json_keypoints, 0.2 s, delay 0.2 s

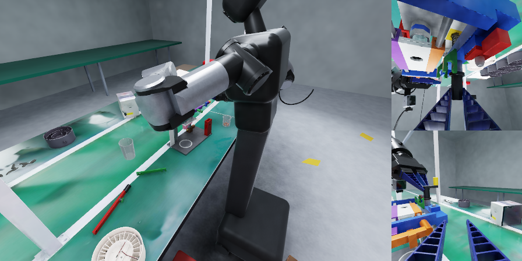R 306 -129 229, 66 72 22, 74 -67 2, 34. L 337 54 268, 19 -70 -69, 96 27 0, 18. Camera -163 769 644, 41 -72 -56, -87 -50 0
{"right": {"points": [227.3, -215.7, 202.4, 286.1, -110.9, 228.4, 325.8, -147.1, 229.3]}, "left": {"points": [313.7, 137.9, 350.8, 355.5, 59.2, 268.3, 318.5, 48.9, 268.3]}}

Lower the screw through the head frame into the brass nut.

{"right": {"points": [227.3, -215.7, 202.6, 286.4, -111.2, 228.5, 325.5, -146.9, 229.4]}, "left": {"points": [314.5, 138.3, 341.2, 347.6, 57.1, 258.6, 328.3, 51.7, 258.6]}}
